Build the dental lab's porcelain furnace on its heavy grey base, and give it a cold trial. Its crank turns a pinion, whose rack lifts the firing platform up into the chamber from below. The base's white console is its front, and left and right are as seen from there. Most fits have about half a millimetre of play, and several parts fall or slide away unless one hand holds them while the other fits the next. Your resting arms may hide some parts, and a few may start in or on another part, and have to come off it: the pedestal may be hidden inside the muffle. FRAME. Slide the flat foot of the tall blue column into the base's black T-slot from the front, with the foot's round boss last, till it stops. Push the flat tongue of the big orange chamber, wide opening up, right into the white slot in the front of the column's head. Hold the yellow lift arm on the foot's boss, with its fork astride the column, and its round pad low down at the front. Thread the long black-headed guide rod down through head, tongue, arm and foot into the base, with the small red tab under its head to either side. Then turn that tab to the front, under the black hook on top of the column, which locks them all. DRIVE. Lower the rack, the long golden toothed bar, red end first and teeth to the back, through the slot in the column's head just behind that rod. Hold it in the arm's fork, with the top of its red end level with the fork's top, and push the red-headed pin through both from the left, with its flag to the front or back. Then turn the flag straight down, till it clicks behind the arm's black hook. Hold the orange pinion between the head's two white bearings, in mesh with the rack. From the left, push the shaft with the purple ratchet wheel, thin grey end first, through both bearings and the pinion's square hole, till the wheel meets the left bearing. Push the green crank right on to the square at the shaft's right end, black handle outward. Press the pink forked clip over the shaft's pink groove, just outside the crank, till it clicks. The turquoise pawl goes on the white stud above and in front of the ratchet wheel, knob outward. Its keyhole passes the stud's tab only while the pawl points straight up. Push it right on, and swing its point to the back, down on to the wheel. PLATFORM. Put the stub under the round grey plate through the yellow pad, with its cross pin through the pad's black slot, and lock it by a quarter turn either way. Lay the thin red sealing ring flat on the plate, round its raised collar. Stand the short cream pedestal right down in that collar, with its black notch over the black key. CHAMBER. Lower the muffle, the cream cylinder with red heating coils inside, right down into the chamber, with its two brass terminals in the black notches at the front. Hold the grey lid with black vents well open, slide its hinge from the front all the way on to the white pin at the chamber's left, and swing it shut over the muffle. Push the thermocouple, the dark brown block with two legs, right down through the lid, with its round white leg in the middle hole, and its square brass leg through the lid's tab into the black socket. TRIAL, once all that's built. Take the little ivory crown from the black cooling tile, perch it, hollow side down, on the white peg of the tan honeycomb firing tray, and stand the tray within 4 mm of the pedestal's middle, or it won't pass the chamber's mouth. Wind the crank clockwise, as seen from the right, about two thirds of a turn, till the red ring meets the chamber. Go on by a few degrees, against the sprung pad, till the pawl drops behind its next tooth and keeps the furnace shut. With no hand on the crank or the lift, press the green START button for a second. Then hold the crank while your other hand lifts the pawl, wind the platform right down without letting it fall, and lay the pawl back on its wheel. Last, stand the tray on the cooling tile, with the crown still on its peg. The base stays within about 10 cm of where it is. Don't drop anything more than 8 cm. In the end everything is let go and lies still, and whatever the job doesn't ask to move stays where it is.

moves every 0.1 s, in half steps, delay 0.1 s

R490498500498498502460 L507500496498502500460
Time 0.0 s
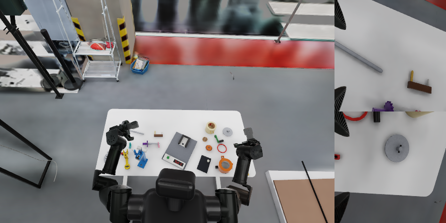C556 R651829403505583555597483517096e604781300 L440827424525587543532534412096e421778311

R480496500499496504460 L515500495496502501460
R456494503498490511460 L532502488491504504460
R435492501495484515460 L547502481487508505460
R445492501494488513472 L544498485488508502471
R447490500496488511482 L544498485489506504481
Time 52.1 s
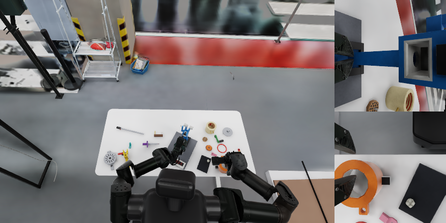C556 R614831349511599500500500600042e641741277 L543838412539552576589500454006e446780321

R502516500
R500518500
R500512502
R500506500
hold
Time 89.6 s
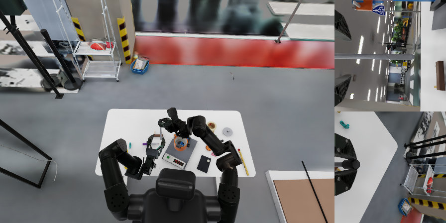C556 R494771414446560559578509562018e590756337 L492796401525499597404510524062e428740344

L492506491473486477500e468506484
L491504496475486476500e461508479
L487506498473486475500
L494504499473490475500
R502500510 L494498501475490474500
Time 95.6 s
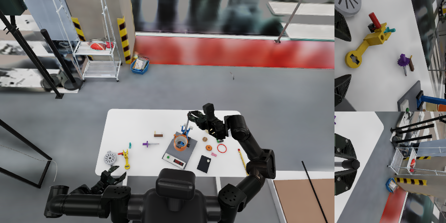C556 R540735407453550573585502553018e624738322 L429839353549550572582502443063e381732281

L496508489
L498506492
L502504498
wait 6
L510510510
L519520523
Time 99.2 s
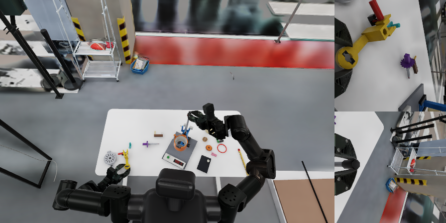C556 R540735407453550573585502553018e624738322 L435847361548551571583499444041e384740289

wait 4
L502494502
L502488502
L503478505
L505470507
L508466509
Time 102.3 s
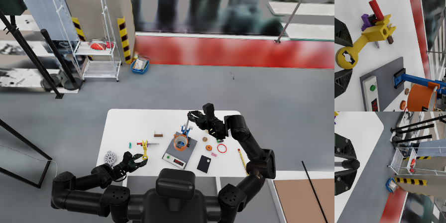C556 R540735407453550573585502553018e624738322 L471826372563552557572487432041e383734292

L536488530504512497490
L538494527505510497490
L551500531506516499490
L567498538508520498490
L540496529506512499490e518524527
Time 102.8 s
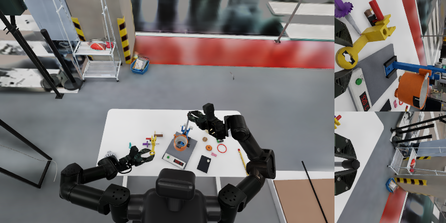C556 R540735407453550573585502553018e624738322 L482825378572548551562488423041e387738301

L540506519504512499490e519526523
L554518516504514501490
L571518517504516501490
L545510511502510502490
L542514508502510502490
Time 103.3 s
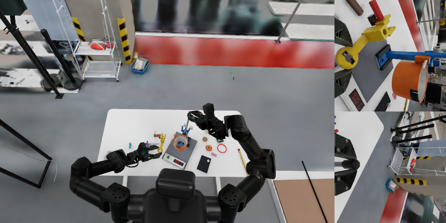C556 R540735407453550573585502553018e624738322 L498827384578546542551492414041e394745312

L555522508503512504490
L573524506503514504490
L546512505502510502490
L543514502502508502490
L553522502503510504490
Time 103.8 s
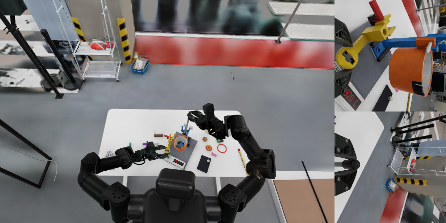C556 R540735407453550573585502553018e624738322 L510830385581546535542495410041e401749320

L568522495501512504490
L546516497501508504490
L535514499502506502490e524520508
L532514498503506504490e522522506
L533514493500506502490
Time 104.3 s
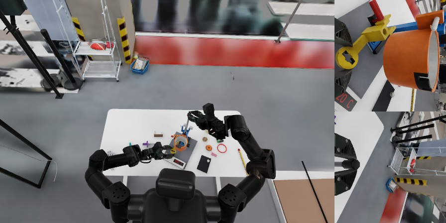C556 R540735407453550573585502553018e624738322 L522835385582549530535498406041e410754326

L529510494
L520508498500502502490
L516508497
L514506499500504502490
L514506499
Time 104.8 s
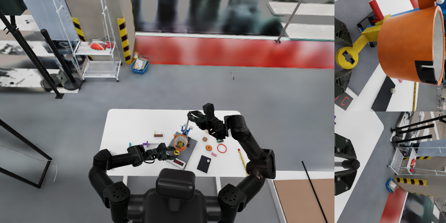C556 R540735407453550573585502553018e624738322 L528837383583550527532499405041e414757327

L514506499
L514508497500502502490
L508506498
L502504500
hold
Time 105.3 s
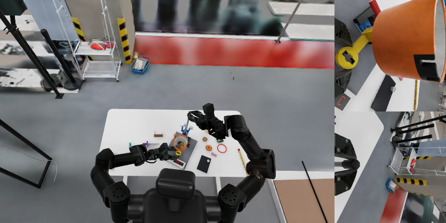C556 R540735407453550573585502553018e624738322 L531838383583550526530499405041e416757329

hold
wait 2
L501506504
L502508508502500498490
L504508509
L501510506
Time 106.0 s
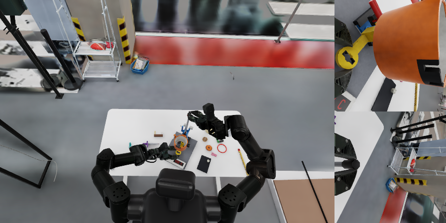C556 R540735407453550573585502553018e624738322 L531839384583550526530500405041e417758329

L506502509
L507498513
L508498511
L504498509
L504498509
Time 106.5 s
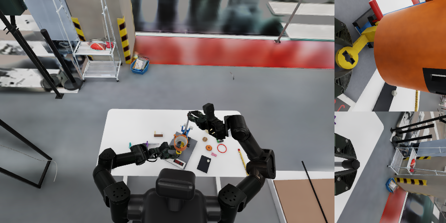C556 R540735407453550573585502553018e624738322 L532840386583550526530500405041e419759330

L507498513
L507496513
L506496511
L505496507
L503496504
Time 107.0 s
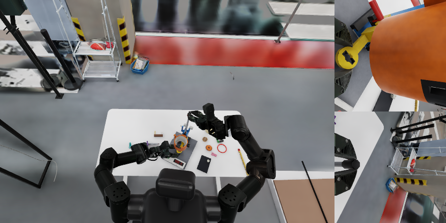C556 R540735407453550573585502553018e624738322 L533841389583550526530500405041e421759330

L502500502
L502504502
hold
hold
hold
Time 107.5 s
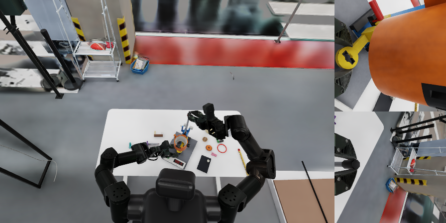C556 R540735407453550573585502553018e624738322 L534841389583550526530500405041e421760331

hold
R500506500
R498512500
R498516500502500498490
R500514500
R498514498
R500514498
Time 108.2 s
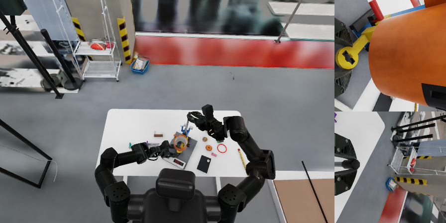C556 R539738407454550573585500553018e624739322 L534841389583550526530500405041e422760331

R500512500
R500510500
R500510500
R500512498
R502512500
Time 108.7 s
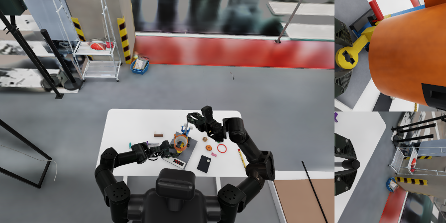C556 R539740407454550573585500553018e624741321 L534841389583550526530500405041e422760331

R500512500
R500512500
R500510500
R500510500
R500512500
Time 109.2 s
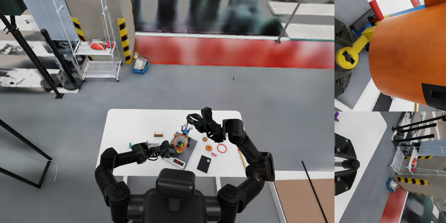C556 R539743407454550573585500553018e624743320 L534841389583550526530500405041e422760331

R500516500
R500516500
R502514500
R502512500
R500514500
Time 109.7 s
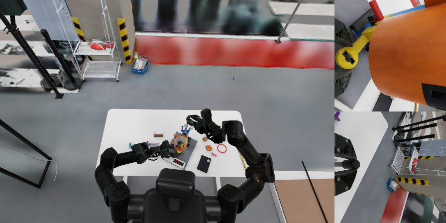C556 R539746407454550573585500553018e624745318 L534841389583550526530500405041e422760331

R500516500
R500516500
R500510500
R500510500
R500512500
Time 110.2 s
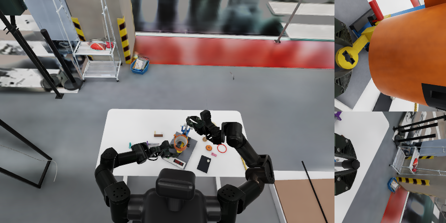C556 R539750407454550573585500553018e625747317 L534841389583550526530500405041e422760331

R502516498
R502516498
R500516500
R500512500
R500512500
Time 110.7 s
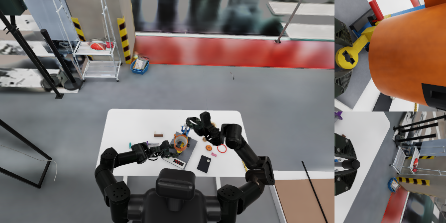C556 R539753407454550573585500553018e625749315 L534841389583550526530500405041e422760331

R500514500
R500516500
R500516500
R502514498
R502510498
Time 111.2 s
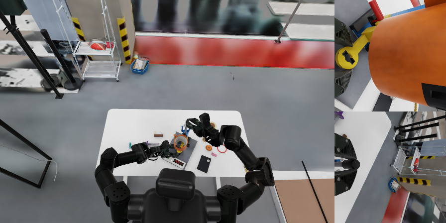C556 R539757407454550573585500553018e625750314 L534841389583550526530500405041e422760331

R500512500
R500516500
R500516500
R500516500
R500516498
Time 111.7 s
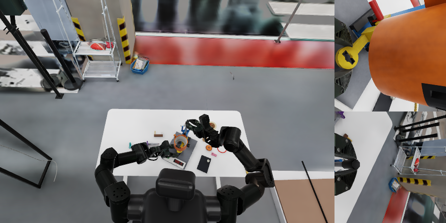C556 R539760407454550573585500553018e625752312 L534841389583550526530500405041e422760331

R500514498
R500514500
R500514500
R500516500
R500518498
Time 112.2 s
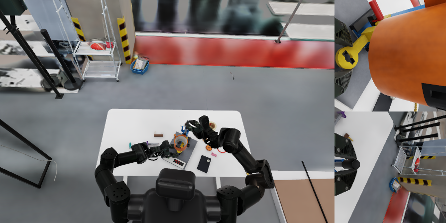C556 R539763407454550573585500553018e626753311 L534841389583550526530500405041e422760331

R500518498
R500516498
R500516500
R500516500
R500518498
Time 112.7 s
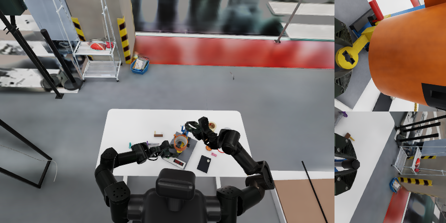C556 R539766407454550573585500553018e626754309 L534841389583550526530500405041e422760331

R500518498
R502516498
R500516498
R500516500
R500514500
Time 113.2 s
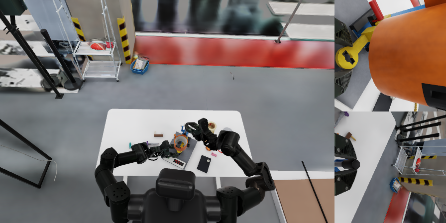C556 R539769407454550573585500553018e626756308 L534841389583550526530500405041e422760331

R500512498
R500512498
R500512498
R500514500
R500516500
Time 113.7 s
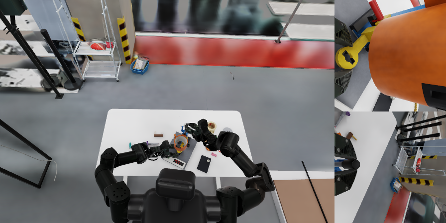C556 R539771407454550573585500553018e626756307 L534841389583550526530500405041e422760331

R500518498
R500514498
R500514498
R500516500
R500518500
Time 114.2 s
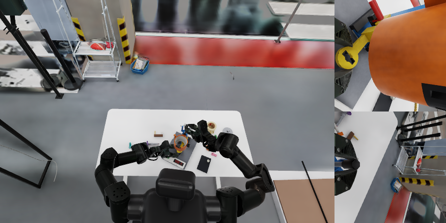C556 R539774407454550573585500553018e626757305 L534841389583550526530500405041e422760331

R502514498
R500514498
R500516498
R500518498
R500512498
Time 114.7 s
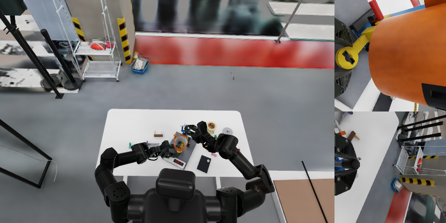C556 R539777407454550573585500553018e626758304 L534841389583549526530500405041e422760331

R500508498
R500504500
R500504500
R500504498
R500504498
hold
L500500500500500500514
L500500500500500500512
L500500500500500500510
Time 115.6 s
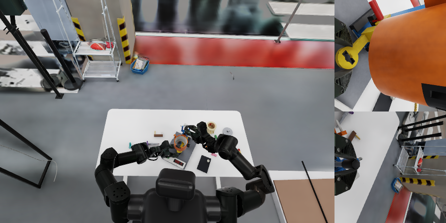C556 R539778407454550573585500553018e626759304 L534841389583549526530500405045e422760331

L500500500500500500505
hold
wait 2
R500506498500500500507
R502512498
R501514496
